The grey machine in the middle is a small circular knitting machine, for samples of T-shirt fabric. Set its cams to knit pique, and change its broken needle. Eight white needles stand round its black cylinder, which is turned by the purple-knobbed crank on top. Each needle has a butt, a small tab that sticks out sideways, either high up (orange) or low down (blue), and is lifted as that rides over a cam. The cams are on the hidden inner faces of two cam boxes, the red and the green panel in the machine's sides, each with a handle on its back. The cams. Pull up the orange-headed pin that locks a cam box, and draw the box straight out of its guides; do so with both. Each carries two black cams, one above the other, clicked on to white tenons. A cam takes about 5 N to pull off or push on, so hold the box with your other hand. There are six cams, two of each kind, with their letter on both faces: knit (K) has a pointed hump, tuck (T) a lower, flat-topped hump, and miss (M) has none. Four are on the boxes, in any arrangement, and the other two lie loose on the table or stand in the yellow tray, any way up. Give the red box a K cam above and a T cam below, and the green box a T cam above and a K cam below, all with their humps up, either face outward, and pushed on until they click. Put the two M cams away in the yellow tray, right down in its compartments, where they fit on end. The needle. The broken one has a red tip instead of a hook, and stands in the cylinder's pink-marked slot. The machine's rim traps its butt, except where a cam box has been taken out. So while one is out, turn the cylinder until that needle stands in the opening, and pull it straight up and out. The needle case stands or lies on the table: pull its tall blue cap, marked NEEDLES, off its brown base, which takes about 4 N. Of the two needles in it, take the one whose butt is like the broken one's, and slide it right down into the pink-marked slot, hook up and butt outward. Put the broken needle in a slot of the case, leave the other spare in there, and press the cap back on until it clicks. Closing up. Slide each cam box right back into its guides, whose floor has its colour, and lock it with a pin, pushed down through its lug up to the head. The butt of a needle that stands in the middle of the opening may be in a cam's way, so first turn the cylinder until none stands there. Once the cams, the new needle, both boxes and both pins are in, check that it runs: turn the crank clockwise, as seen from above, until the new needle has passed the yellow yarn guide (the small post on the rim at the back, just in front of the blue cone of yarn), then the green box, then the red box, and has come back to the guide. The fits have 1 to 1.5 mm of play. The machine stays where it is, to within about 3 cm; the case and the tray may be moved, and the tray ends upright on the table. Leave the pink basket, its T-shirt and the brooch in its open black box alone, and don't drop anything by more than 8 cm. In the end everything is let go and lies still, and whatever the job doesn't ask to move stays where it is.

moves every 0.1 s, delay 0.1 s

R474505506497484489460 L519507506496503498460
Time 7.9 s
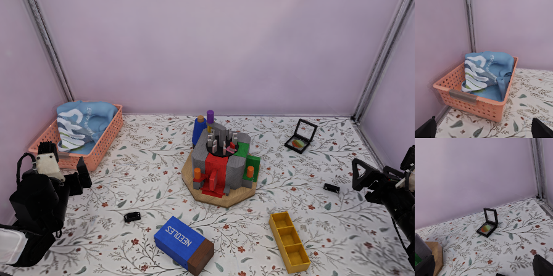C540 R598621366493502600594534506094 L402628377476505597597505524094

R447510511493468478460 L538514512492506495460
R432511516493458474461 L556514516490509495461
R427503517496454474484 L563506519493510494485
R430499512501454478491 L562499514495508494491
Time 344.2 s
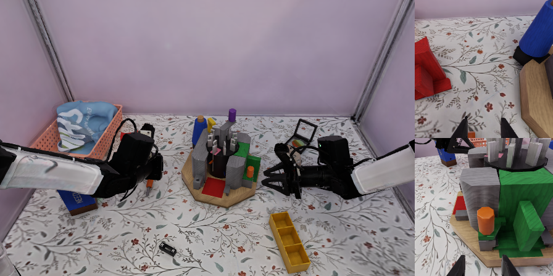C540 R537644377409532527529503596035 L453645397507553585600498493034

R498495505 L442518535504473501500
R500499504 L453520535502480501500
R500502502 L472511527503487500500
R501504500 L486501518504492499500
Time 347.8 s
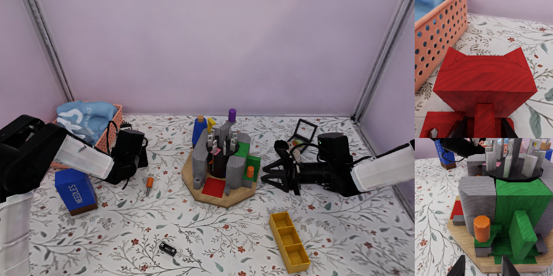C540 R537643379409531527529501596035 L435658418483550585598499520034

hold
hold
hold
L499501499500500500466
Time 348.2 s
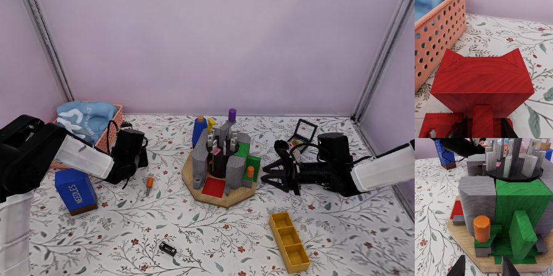C540 R537643379409531527529501596035 L435658418483550585598500519034

L499501499500500500466
L499501500500500500484
L500501499500500500487
L500501499500500500487
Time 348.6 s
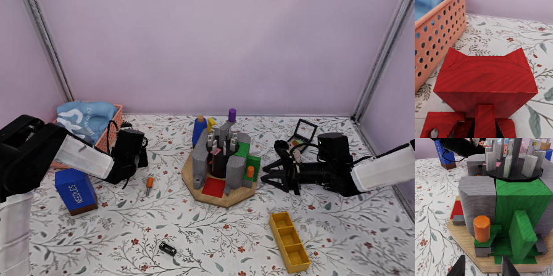C540 R537643379409531527529501596035 L435658418483550585598500519014

L500501499500499500487
L499487494496499501490
L498474488493499503490
L512457479494502502490
L526441471497505501490
L541434463502508499490
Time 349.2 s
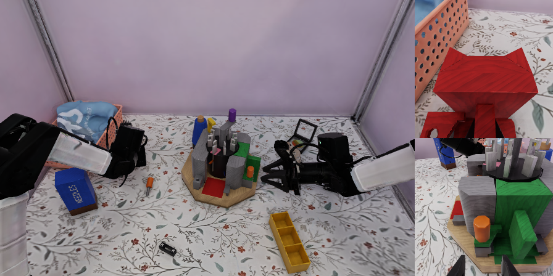C540 R537643379409531527529501596035 L435654414482557580598506518014

L552434457504511497490
L548440450503510498490
L538448446502509499490
L529453441501508500490
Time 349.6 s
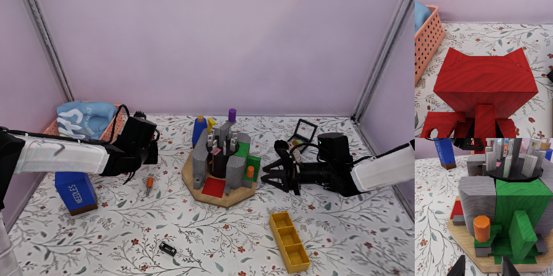C540 R537643379409531527529501596035 L453637400498555583600503501014

L524456438501508500490
L521458434502508499490
L518462433503508498490
L529472439504509496490
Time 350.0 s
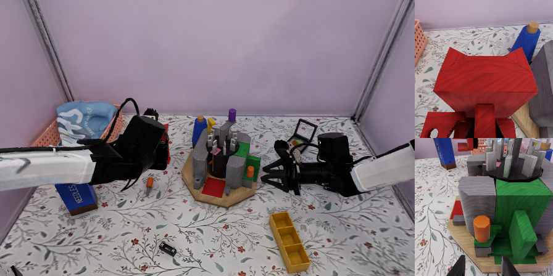C540 R537643379409531527529501596035 L465623382512553584599501485014

L541480447505510495490
L553498464504508495490
L559511477503507496490
L561521488503504496490
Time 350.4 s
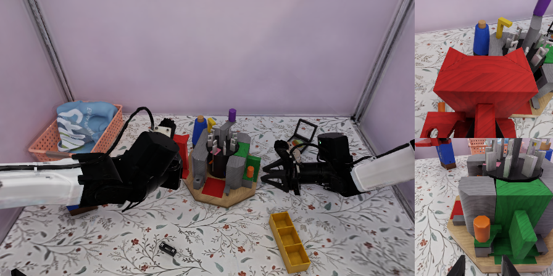C540 R537643379409531527529501596035 L482623366526553581595500469014

L562520492504503494490
L549514495506501491490
L538509498507500490490
L521511501506498492490
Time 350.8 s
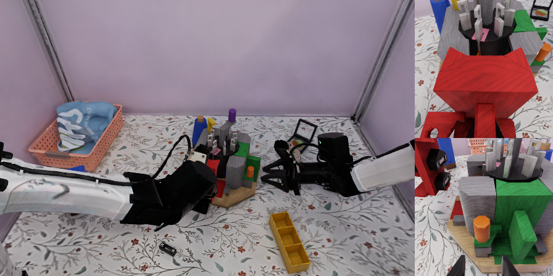C540 R537643379409531527529501596035 L497638363530555578592502462014

L508517502504497495490
L501511502504496497490
L497505500503496498490
L496497500504496497490
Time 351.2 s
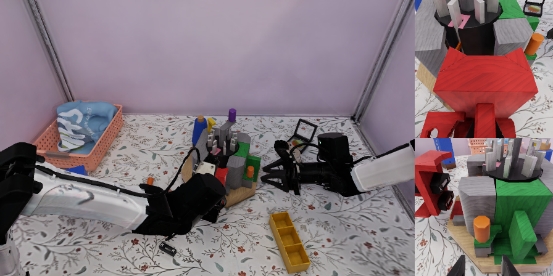C540 R537643379409531527529501596035 L500644363532555578592502461014

L496493500504496497490
L496493500504496497490
L495494500503496498490
L495495500503496498490
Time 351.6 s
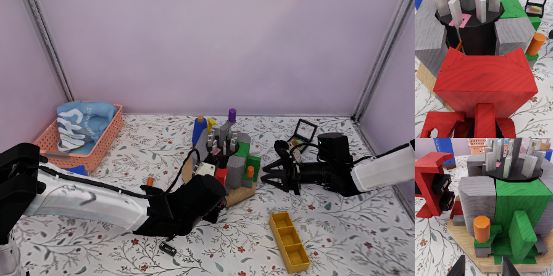C540 R537643379409531527529501596035 L500643363531553579593501462014

L497495500502497498490
L499495499
L501494499
L501495499
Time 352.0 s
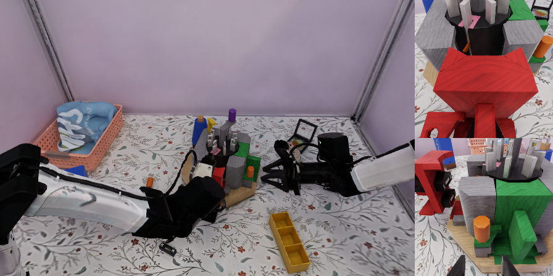C540 R537643379409531527529501596035 L499643364529551581594501466014

L500496499
L500496500
L500496500
L500496500
L500498500
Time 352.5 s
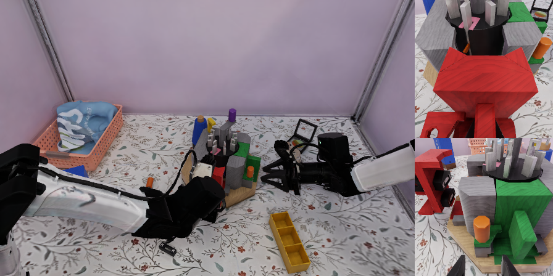C540 R537643379409531527529501596035 L499642364529551581594501466014

L500499500
L500501499
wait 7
L501503502
L502505504500500499490
L502506505
L504508505
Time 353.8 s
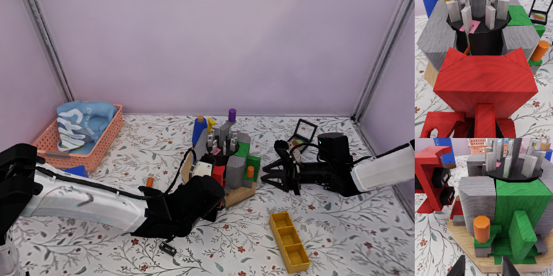C540 R537643379409531527529501596035 L499642364530550581594500466014

L505511505
L504513505500500499490
L504517506499499501490
L503521507
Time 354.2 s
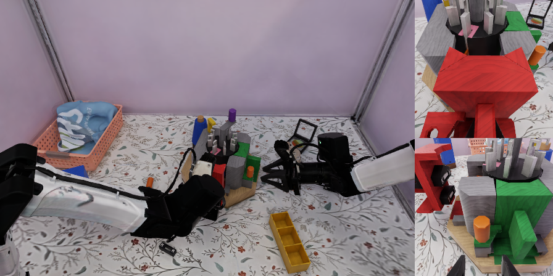C540 R537643379409531527529501596035 L500641364531548582594498466014

L502523507498499503490
L502519510498499502490
L503514512499498501490
L504512513
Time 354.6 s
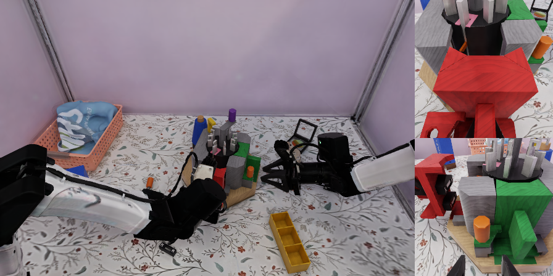C540 R537643379409531527529501596035 L499645365529550581594500466014

L506510514
L508507516500498499490
L509504516
L510502518501498498490
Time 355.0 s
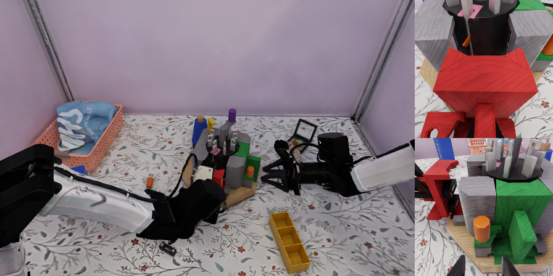C540 R537643379409531527529501596035 L499647366527552581595501468014

L510501518
L510501519501498498490
L509501516
L509502516
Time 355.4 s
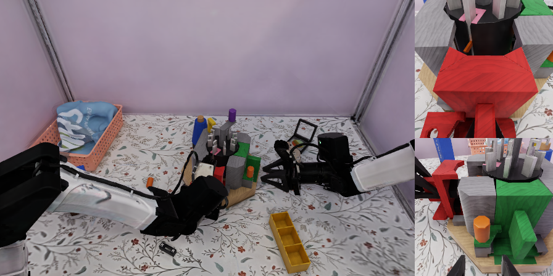C540 R537643379409531527529501596035 L499647369526551582595501469014

L509503516
L510503518
L510503517
L510502517500500500490
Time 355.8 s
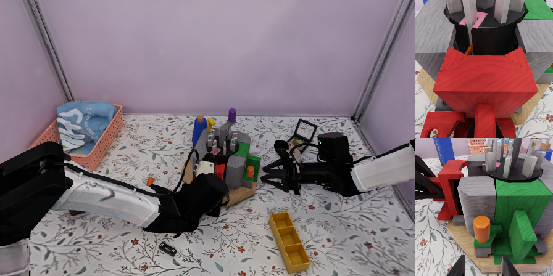C540 R537643379409531527529501596035 L500648371526551582595500470014

L510502517
L510503518
L508504515
L508503516
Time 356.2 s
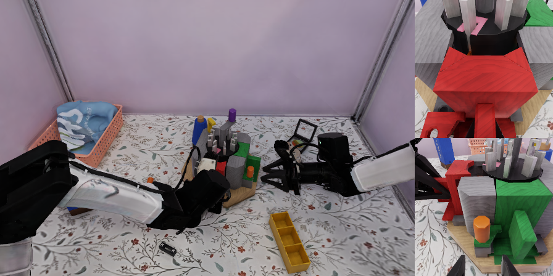C540 R537643379409531527529501596035 L501648373525551582596500471014

L508502517501500500490
L509502518
L508502517
L507502515
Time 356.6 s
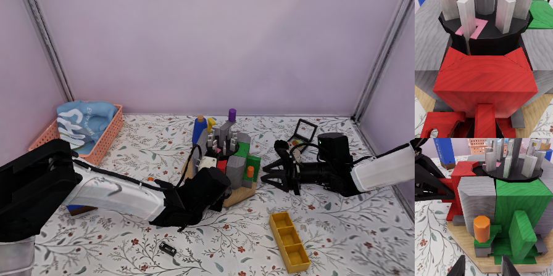C540 R537643379409531527529501596035 L501648375525551582596500471014

L506502513
L506502512
L506501512
L506501512
L505502510
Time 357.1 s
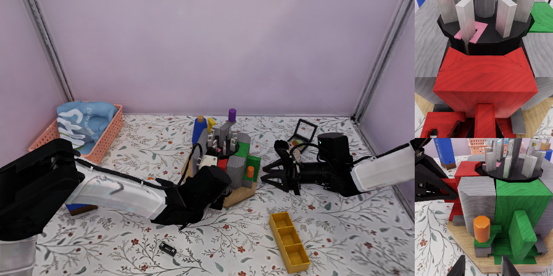C540 R537643379409531527529501596035 L502648377525551583596500471014

L504501505
L503501501
L502500500
L502500500
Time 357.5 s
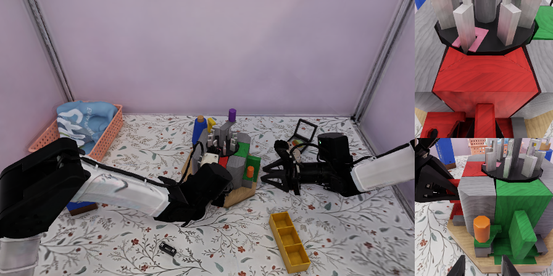C540 R537643379409531527529501596035 L502648378525550583596500471014

L502500500
L502500500
L502500500500500500521
L502500500500500500521
L496496487499499501519
L485497471497498504500
L474493459495499506500
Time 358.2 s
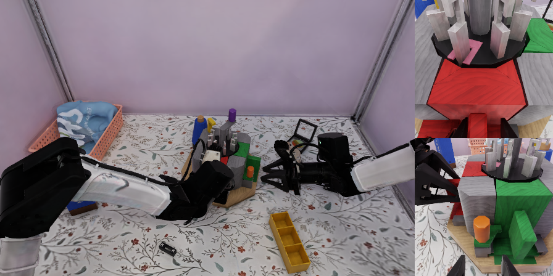C540 R537643379409531527529501596035 L504646379526549583596499471033

L464485452495501506500
L440492451489502511500
L419506454482502517500
L411520468472500522500
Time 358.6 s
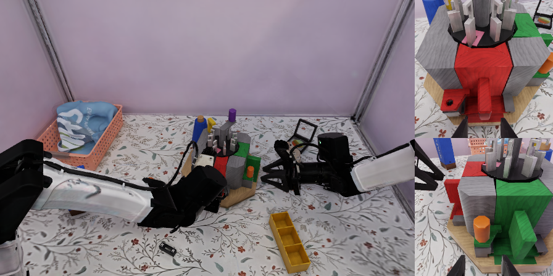C540 R537643379409531527529501596035 L497640368528552581594501467033

L411530482465498526500
L427533502460495526500
L444531511458494525500
L460527512455495521500
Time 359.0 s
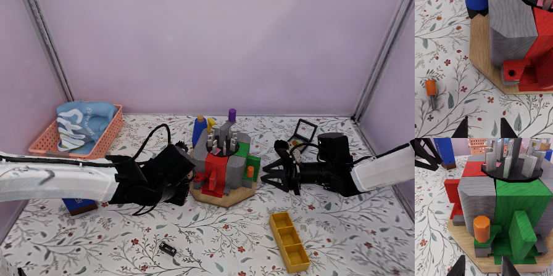C540 R537643379409531527529501596035 L476640372513576563596508472033

L463532505451495519500
L454535495446493516500
L447530488444491512500
L446522490449488506500
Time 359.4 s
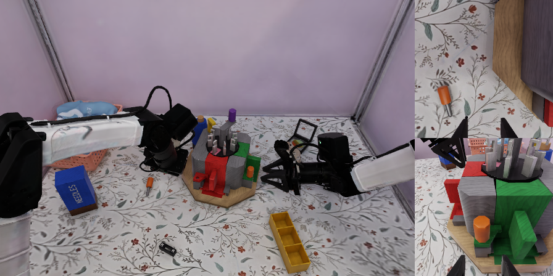C540 R537643379409531527529501596035 L469646387501595532597507477033

L448516493453486501500
L455522493464487500500
L462530491472489501500
L474527477478495503500
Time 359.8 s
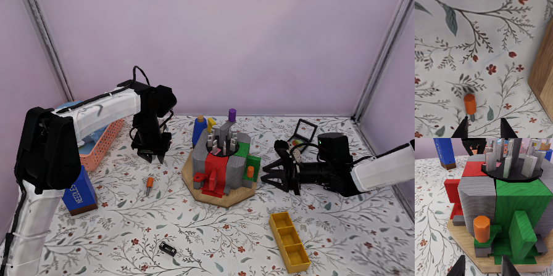C540 R537643379409531527529501596035 L456652398502600506600499493033

L487516473483498503500
L496504473488500502500
L498499474490501502500
L497499475490501503500
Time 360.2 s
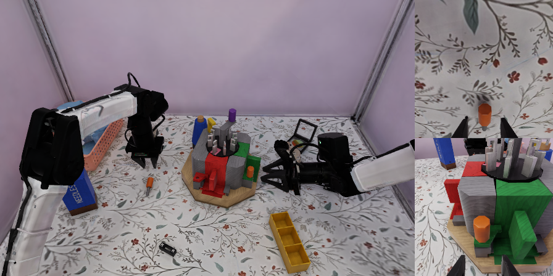C540 R537643379409531527529501596035 L453656398501600500600499495033

L497499475490500503500
L497499477491500503500
L497499481493500503500
L497499487495500502500
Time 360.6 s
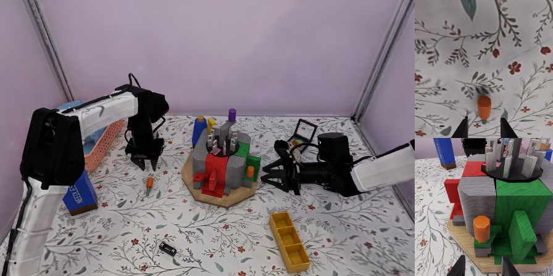C540 R537643379409531527529501596035 L453656394501600495600499494033

L496499492497499502500
L496500495
L497500498
L498500500
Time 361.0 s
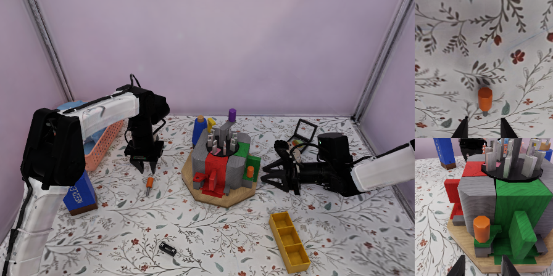C540 R537643379409531527529501596035 L452656391499600491600501493033

hold
hold
hold
hold
L505509502504500498507
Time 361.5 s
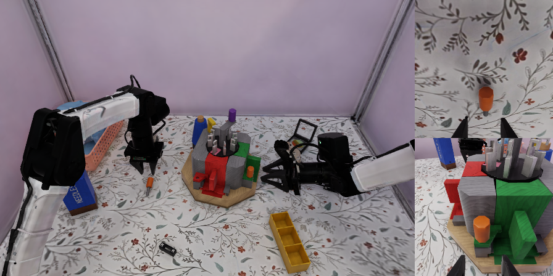C540 R537643379409531527529501596035 L452656391499600491600501494033

L509519503506500497507
L509524502506500497500
L511521506506501497500
L509517505505501497500
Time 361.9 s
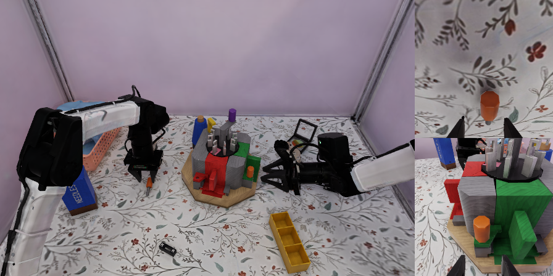C540 R537643379409531527529501596035 L452664388498599489600502494040

L505515503503501498500
L503510501
L504504504
L505499506503500498500
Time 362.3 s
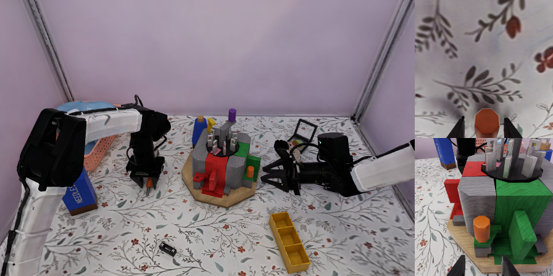C540 R537643379409531527529501596035 L452668387498599490600501494040

L504499505503500499500
L504499505
L504499505
L504499504
L503499503
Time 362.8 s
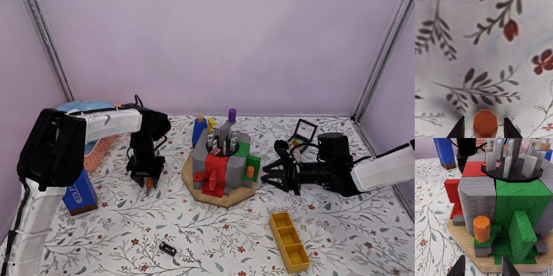C540 R537643379409531527529501596035 L453668388499600491600501494040

L501499502
L500499500
hold
hold
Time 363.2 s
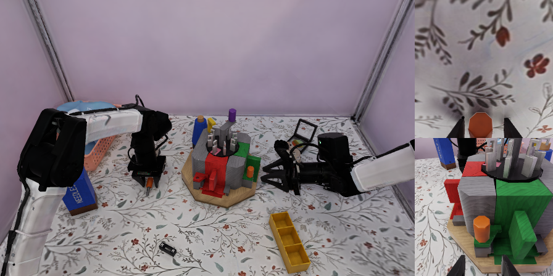C540 R537643379409531527529501596035 L453668388499600492600500494040

hold
L499499500500500500460
L499499500500500500460
L499500500500500500479
L499500500500500500484
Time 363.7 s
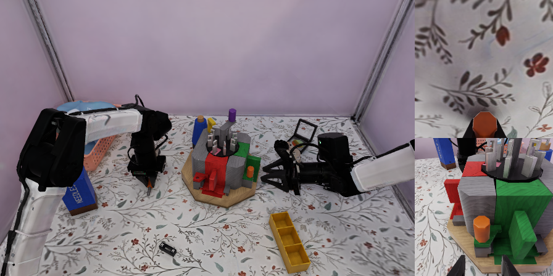C540 R537643379409531527529501596035 L453667388499600492600500494017

L500500500500500500484
L500500500500500500484
L506478516513504500490
L513456532526507501490
L524438531538512500490
L533429525545515499490
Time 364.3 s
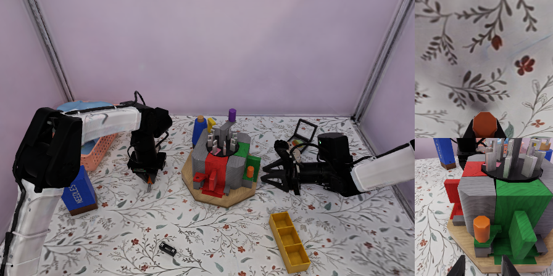C540 R537643379409531527529501596035 L455659392499600508600502491017

L535429511548516499490
L534430507549514498490
L530428503551510495490
L526422501552507492490
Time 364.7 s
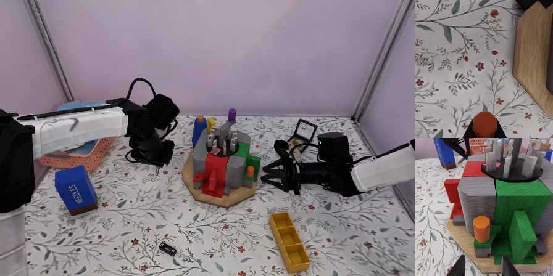C540 R537643379409531527529501596035 L464641388506590544597505477017

L525419496553504486490
L526416493553502481490
L536434501548499479490
L545451509542498479490
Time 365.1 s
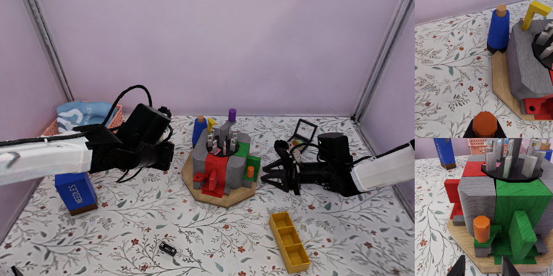C540 R537643379409531527529501596035 L471619379523556580595503470017

L554478517534496481490
L555501518528496484490
L545525513518497491490
L533537507511498496490
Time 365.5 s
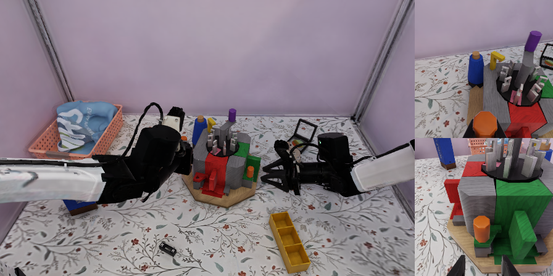C540 R537643379409531527529501596035 L487620381529531590595498470017

L517531505507498497490
L509523506506498497490
L504521506505498499490
L503523505503498501490
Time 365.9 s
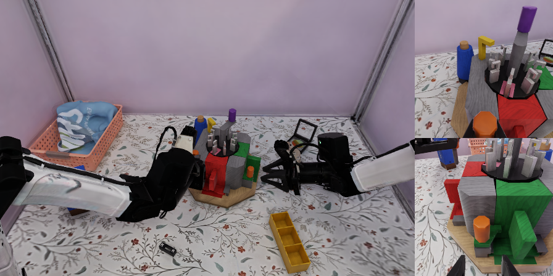C540 R537643379409531527529501596035 L490629381529528591595497470017

L502520504502499502490
L502514504502499502490
L503509504
L504506504503499501490
